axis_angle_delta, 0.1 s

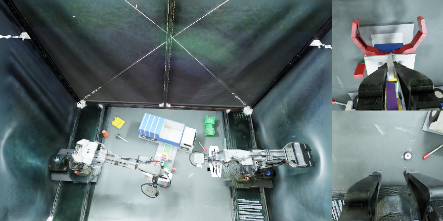R -6 -241 191, 0 17 -98, 100 0 0, 32. L -44 20 100, 5 -1 -100, 27 96 0, 8. Camera -218 11 1257, 44 -2 -90, 3 -100 3

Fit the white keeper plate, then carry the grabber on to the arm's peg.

right rotation: -1.00 0.01 -0.06 0.1; gripper: 3.2
left position: 0.7 -0.2 0.0; rotation: -0.49 -0.40 0.78 0.2; gripper: 0.0
